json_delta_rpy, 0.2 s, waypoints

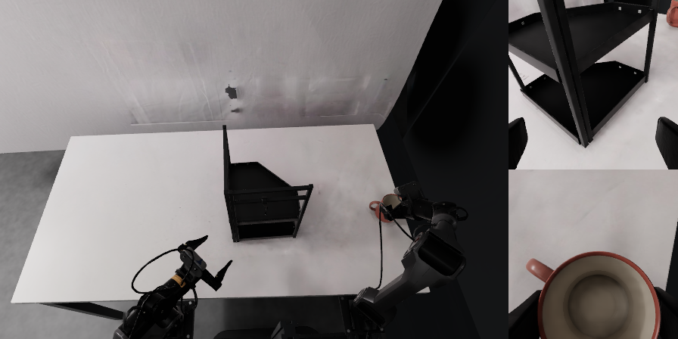R 340 -470 82, 56 19 -80, 32 -95 0, 81. L 162 151 188, 70 -62 -36, -70 -71 -12, 98. Camera -97 26 1062, 53 0 -85, -3 -100 -2

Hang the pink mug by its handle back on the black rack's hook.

{"right": {"position": {"x": -25.8, "y": 60.3, "z": 37.9}, "rotation": {"roll": 1.0, "pitch": 4.3, "yaw": -3.4}, "grip": 0.64}, "left": {"position": {"x": 0.7, "y": 0.5, "z": -0.5}, "rotation": {"roll": 0.2, "pitch": 0.9, "yaw": 0.3}, "grip": 1.00}}
